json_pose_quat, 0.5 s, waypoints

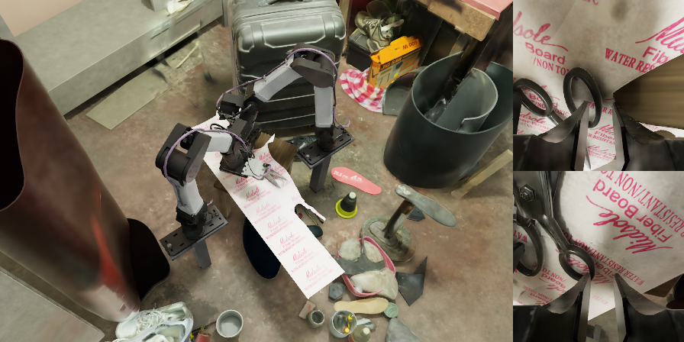R -129 -43 299, 0 23 -97, 51 -83 -20, 24. L -169 54 294, -7 -21 -98, -26 95 -18, 25. Camera 553 -438 1566, -42 31 -85, 59 80 0
{"right": {"position": [-0.129, -0.043, 0.299], "rotation": [0.112, -0.957, -0.265, -0.030], "gripper": 0.024}, "left": {"position": [-0.169, 0.054, 0.294], "rotation": [0.048, 0.127, -0.986, 0.099], "gripper": 0.025}}

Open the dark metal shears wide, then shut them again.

{"right": {"position": [-0.130, -0.033, 0.308], "rotation": [0.132, -0.953, -0.270, -0.034]}, "left": {"gripper": 0.024}}
